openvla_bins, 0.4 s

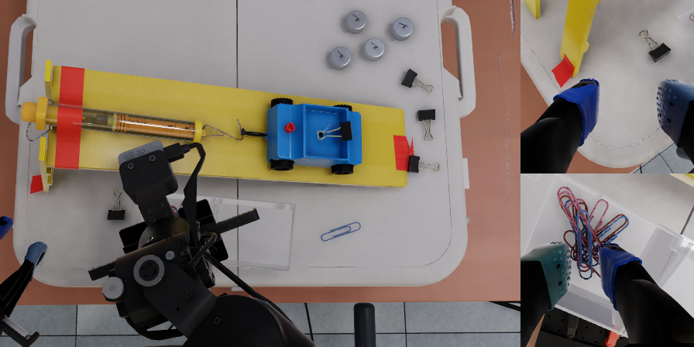R -87 60 594, -8 -10 99, 94 -34 4, 16. L -239 66 547, 43 -49 76, 82 56 -11, 37. Camera 638, -2 -16 -99

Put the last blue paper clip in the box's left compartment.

145 123 96 129 113 91 42 128 128 128 128 128 128 94
